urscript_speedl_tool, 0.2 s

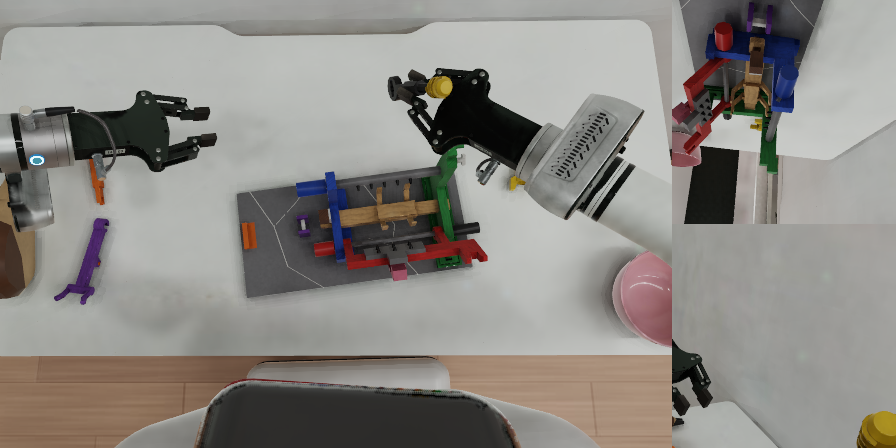R 75 502 256, -75 26 61, 57 -21 80, 15. L -169 563 241, 87 43 26, -29 2 96, 28. Camera 861, -2 98 22, 100 2 0

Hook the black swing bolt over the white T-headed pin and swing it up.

speedl(in_tool([-0.052, 0.016, -0.047, -0.12, 0.04, -0.11]), a=5) # right
rq_move(255) # right
speedl(in_tool([0.000, 0.000, 0.000, 0.00, 0.00, 0.00]), a=5) # left
rq_move(139) # left
